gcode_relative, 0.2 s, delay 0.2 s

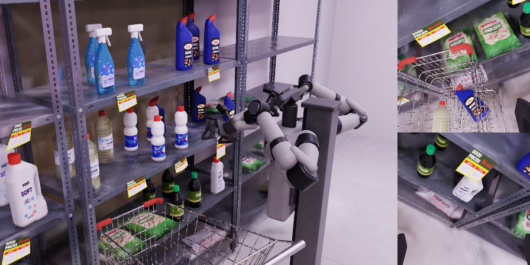R 244 -250 208, 76 1 -65, 32 -87 36, 89. L 243 259 217, 78 1 -63, -30 -87 -38, 89. Base. Camera -547 1563 802, 51 -79 -34, -84 -55 0

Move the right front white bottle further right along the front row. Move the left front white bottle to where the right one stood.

M100 (base) 9.9 1.3 0.0
